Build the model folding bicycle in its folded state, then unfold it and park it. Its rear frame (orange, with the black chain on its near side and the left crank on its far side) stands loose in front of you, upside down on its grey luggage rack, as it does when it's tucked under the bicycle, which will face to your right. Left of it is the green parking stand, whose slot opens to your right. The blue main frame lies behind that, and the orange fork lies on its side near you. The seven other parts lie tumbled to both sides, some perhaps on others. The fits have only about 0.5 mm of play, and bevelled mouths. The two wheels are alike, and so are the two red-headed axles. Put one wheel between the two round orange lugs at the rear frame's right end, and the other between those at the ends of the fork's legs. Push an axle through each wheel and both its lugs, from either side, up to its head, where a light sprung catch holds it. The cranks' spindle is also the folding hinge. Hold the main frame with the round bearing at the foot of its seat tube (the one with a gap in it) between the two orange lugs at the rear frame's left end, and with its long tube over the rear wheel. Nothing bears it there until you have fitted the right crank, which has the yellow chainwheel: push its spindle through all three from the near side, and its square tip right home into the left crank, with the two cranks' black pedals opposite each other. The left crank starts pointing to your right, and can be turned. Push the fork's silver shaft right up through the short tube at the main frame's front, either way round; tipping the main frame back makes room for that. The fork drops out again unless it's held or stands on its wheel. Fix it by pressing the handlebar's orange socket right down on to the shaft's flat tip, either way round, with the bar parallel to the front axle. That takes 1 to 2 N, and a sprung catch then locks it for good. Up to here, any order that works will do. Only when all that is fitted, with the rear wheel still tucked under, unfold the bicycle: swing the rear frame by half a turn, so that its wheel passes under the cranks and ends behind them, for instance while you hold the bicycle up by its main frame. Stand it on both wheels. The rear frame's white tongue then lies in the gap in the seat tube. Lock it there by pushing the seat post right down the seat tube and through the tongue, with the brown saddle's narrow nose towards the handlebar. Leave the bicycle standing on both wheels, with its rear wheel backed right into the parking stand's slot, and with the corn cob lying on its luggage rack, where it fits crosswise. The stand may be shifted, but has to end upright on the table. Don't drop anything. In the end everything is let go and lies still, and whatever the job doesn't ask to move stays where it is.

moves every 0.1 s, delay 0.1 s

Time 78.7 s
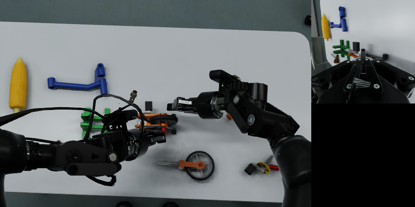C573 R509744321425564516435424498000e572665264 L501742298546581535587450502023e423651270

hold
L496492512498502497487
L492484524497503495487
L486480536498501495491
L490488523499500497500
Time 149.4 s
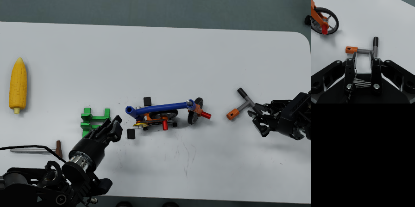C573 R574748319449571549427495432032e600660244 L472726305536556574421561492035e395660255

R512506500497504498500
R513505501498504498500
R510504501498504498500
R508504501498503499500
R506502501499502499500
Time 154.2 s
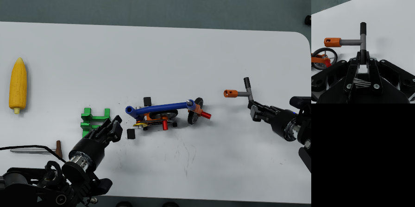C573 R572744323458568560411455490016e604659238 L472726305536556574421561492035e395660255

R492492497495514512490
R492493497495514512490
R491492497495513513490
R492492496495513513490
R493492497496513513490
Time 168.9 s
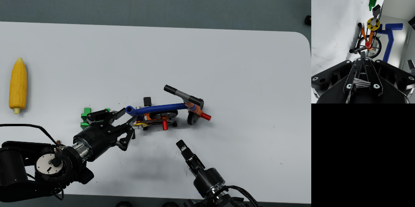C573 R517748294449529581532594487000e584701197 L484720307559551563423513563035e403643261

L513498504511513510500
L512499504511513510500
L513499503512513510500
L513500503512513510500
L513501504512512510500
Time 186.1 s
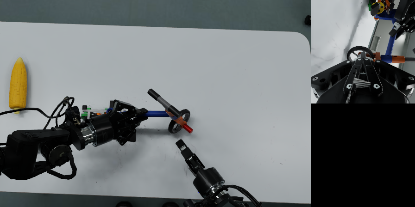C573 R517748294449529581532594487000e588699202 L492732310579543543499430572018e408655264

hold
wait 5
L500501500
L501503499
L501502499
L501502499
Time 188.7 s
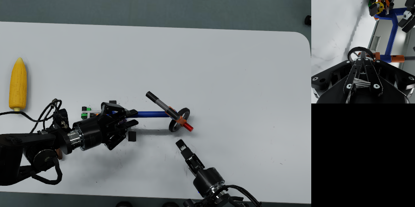C573 R517748294449529581532594487000e588699202 L486727307579543543499430572029e402648261

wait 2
L493493499496496507500
L487486498493493514500
L481480496493494516500
L475483495494494516500
L469489494495493515500
L467493493495493513500
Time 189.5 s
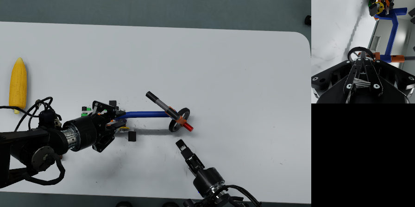C573 R517748294449529581532594487000e588699202 L476722304560567544507440580029e400634257

L475496495496495509500
L475499495496496509500
L468503492495495511500
L466503492496494510500
L467504492496495510500e492495489
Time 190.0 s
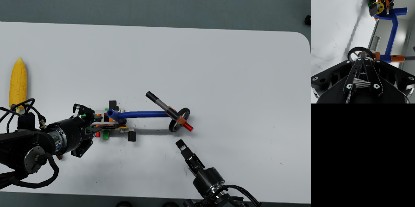C573 R517748294449529581532594487000e588699202 L460722301540581543511449585029e397626252

L466506491496495510500
L466507492496494509500
L477505494497496506500
L478506494497497507500
L471510492496496509500
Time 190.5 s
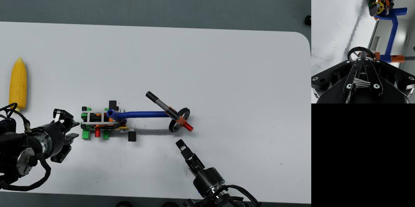C573 R517748294449529581532594487000e588699202 L444725297523588541511456589029e395624248

L467511491496495510500
L478507494497496506500
L479509494497497506500
L471513493496495509500
L467515491495495511500
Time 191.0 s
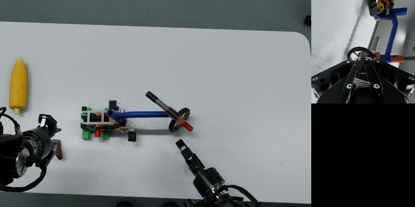C573 R517748294449529581532594487000e588699202 L430730294506593537510462592029e395623248

L480511492497497507500
L480513493497496508500e513498512
L474518491495495511500e519500518
L474516494496496511500
L478517494496495511500
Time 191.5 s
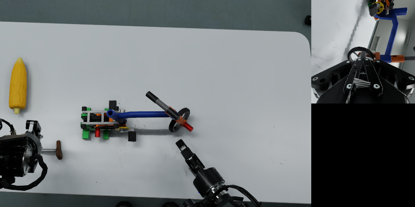C573 R517748294449529581532594487000e588699202 L416737291487594531508470595029e400624253

L481519492495495511500e524509522
L487517494496497509500e527507522
L491512498497498507500
L494511498497498506500
L495511497497498506500
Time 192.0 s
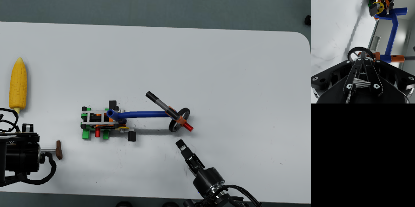C573 R517748294449529581532594487000e588699202 L408744289470592525504476597029e409628261

L497510497498498505500e526506514
L497509498498498505500e528504514
L499506502499500505500
L499506500499499504500
L498508497498498504500e522506509
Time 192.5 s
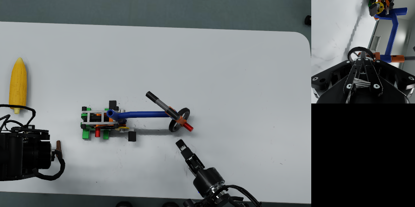C573 R517748294449529581532594487000e588699202 L406748288461590521502478598029e418631265

L499507498498499503500e526503508
L502502503
L502500502
hold
hold
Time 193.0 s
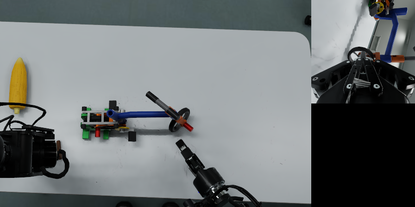C573 R517748294449529581532594487000e588699202 L405750288457588519502480598029e425633268

hold
L499508501
L497513502
L496515500
L497513500e515510505
L498510500e518507505
L500507502
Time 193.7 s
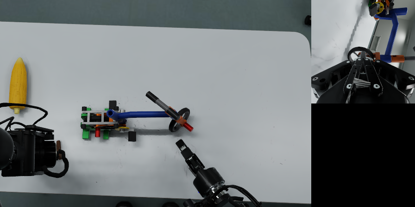C573 R517748294449529581532594487000e588699202 L404755288457589518501480598029e427637269

L499507501
L498508500
L498508500
L498506500
L499504499e507503501
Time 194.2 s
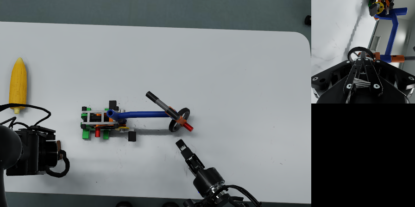C573 R517748294449529581532594487000e588699202 L403758289457589519502480598029e429640270

L500502499500500500470e507501501
L501500501501501500470
L501500501501500500483
L500500500500500500489
L500500500500500500489
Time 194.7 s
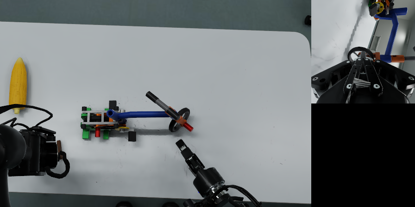C573 R517748294449529581532594487000e588699202 L403759289457588519502480598011e430640270

L500500500500500500489
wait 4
R498495499504497496514 L504485501501502497490
R496490499507493493508 L508471502502504494490
R496489499507493493505 L506469504502503495490
R497487500509492492500 L512474505504505491490
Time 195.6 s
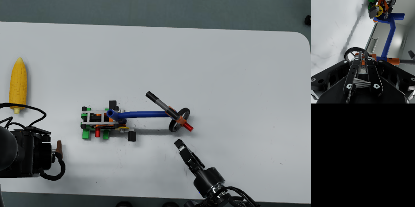C573 R516746294446527580539592494008e590698203 L405752289462590521504479598011e428633268

R496485499511490490500 L519477504505508486490
R495483499512489490500 L522476504505509485490
R495483499512489490500 L524475505506509485490
R495484499512490490507 L527475506506509486490
R495484499512490491507 L527475505506509487490
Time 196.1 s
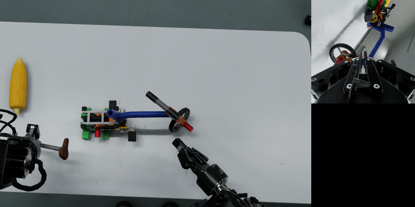C573 R514738293437523574553582520007e595694207 L416741290489594532514470594011e421619261

R497490500508494494505 L518483505504506492490
R498490500508495495500 L518484504504506492490
R496488499510493493500 L526480504505509490490
R497489500508494494500 L521483504504507492490
R497489500508494495507 L521482505504507492490
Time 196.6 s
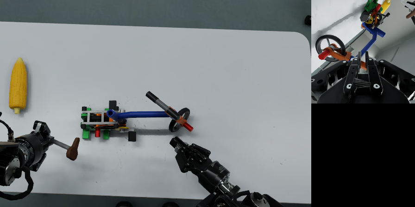C573 R512733293431519570560570540013e598691210 L427732292511592538522460589011e416612254

R496488499510493494507 L526480504504509491490e488492486
R497489499510494495505 L524481504504508492490
R497489499510494495500 L525481504504507492490
R496489499510494494500 L529480504504509492490
R497489500509494495500 L529480505504509492490
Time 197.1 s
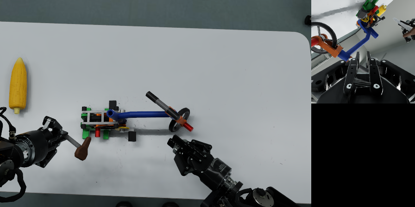C573 R511727293425516565561555557019e600688213 L440723293530586541528451583011e412608249

R497489500510494495507 L528480505504509493490
R497489500511494495507 L529480505504510493490
R497489499510495495500 L529480505504510493490
R497489499510495495500 L529481506503509493490
R497488499510494495500 L531480506503510493490
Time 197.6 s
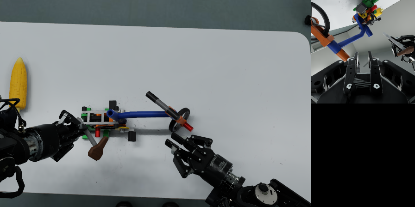C573 R509722292420512559559538572026e601685215 L455713295548579539535442574011e411607247

R497489500511494495500 L530481505503511493490
R496488500511495496500 L530482504503511494490e498503502
R496489499511495496500 L531484504502510494490
R497489499511494496500 L530485504501510493490
R497488499512494496507 L530486504501511493490
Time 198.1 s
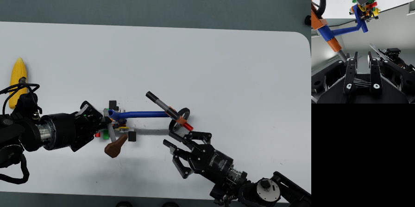C573 R508716292415508553553518583026e602683218 L471703297565570531540434564011e411607248

R497488500513495496507 L531487504501512493490
R497489500511496497500 L526491503501510494490
R497488500512495496500 L526493503500511493490
R496485500515494495500 L531491503500513491490
R498489501510496497500 L520497503500508494490
